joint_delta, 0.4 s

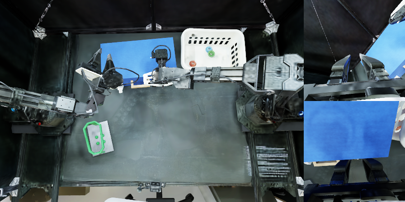R joints -12 23 3 -15 61 83, 132 -33 62, 25 1 -97, 6 -100 0, 27. L joints -9 -7 43 85 84 -77, 176 176 250, 98 -18 -12, -21 -63 -74, 30. Camera -136 -5 860, 22 2 -98, -1 -100 -2

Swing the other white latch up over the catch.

R508480496507524497501 L438597458400551333501
